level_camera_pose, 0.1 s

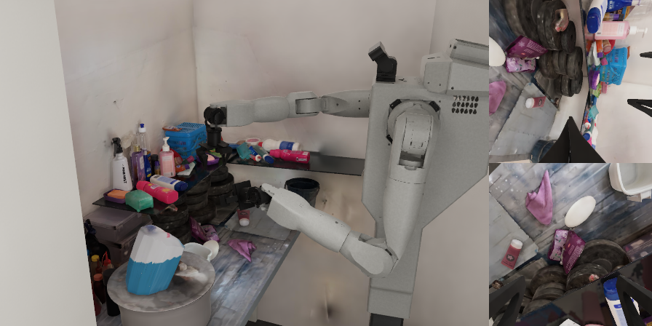R -122 662 1792, 0 100 1, -84 0 -54, 89. L -43 741 1667, -51 35 79, -20 -94 29, 0. Base. Camera 1077, 0 34 94, 100 0 0
R470666698500600501416500446089 L489685667449535579480406529000 B500500500

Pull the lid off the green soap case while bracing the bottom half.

B509501504
